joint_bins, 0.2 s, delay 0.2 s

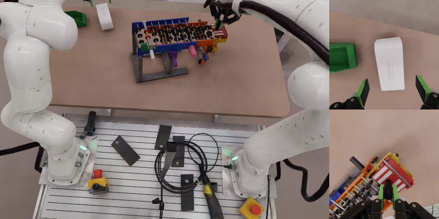R joints 30 -8 -10 -117 3 112 48, 496 -219 221, 0 9 -100, -47 -88 -8, 14. L joints -18 26 16 -88 -8 115 -21, 684 338 115, 0 0 -100, 34 -94 0, 84. Camera -258 -27 1010, 40 1 -92, 6 -100 1

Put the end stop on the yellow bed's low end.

128 128 128 127 128 128 128 0 128 128 128 128 128 128 128 254
